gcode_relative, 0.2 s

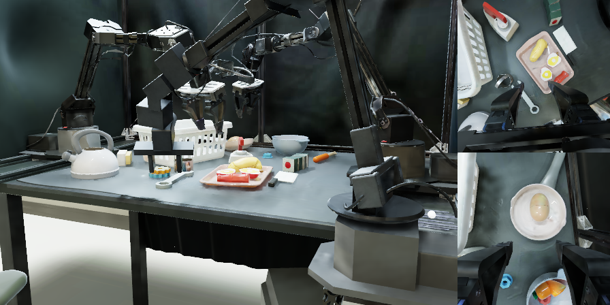R 304 19 136, 15 25 -96, 98 -16 11, 51. L -98 -45 131, 39 -17 -91, -41 -91 -1, 53. Camera -1022 -497 248, 90 39 -17, 40 -92 -1

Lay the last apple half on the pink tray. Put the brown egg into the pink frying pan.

M2
